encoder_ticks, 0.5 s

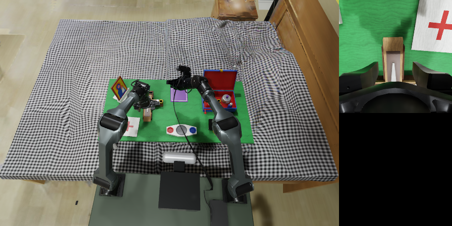R joints 23 136 -120 32 46 2, 531 25 433, 41 56 -72, -23 83 51, 0. L joints -18 123 -93 2 65 -22, 405 168 359, 3 1 -100, -5 100 1, 61. Camera -138 21 1347, 47 1 -88, 5 -100 2
2312,3592,679,2407,2566,2073,0,1845,3452,986,2066,2793,1802,61

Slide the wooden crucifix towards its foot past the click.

2347,3665,672,2491,2555,2032,0,1845,3452,986,2066,2793,1802,62
